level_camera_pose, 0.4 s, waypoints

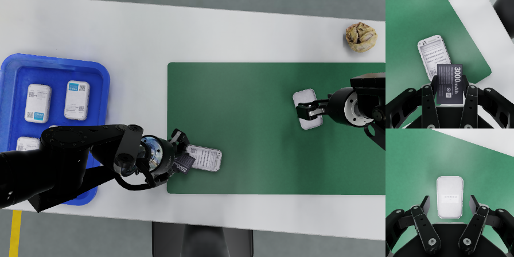R 300 634 72, -5 98 17, 96 0 28, 74. L -38 641 -76, 33 92 -19, -51 0 -86, 47. Camera 695, -1 100 1, 100 1 0
R575659268495598517596500528074 L490660231533592481449500414047

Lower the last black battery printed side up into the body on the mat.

L501659231535593489471500404037
